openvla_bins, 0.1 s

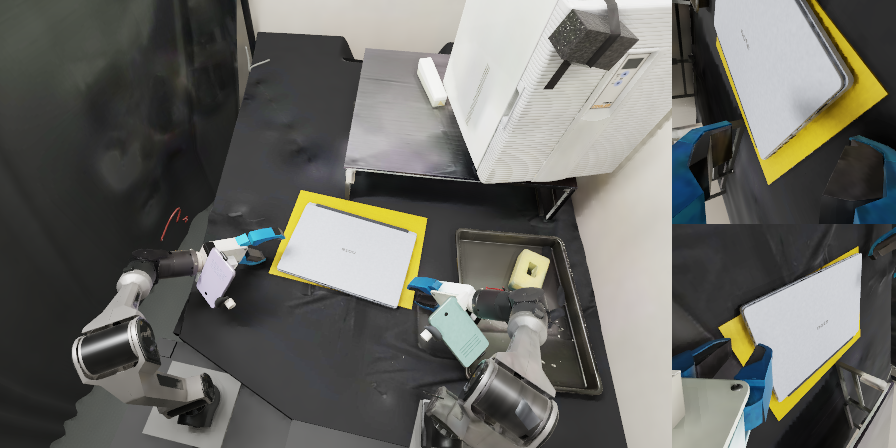R 195 164 972, -56 5 83, -59 -72 -36, 32. L -164 53 1027, 74 -4 67, -49 65 58, 74. Camera 969, 1 -53 -85

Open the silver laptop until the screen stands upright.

128 128 128 129 127 128 62 128 128 128 128 128 128 141
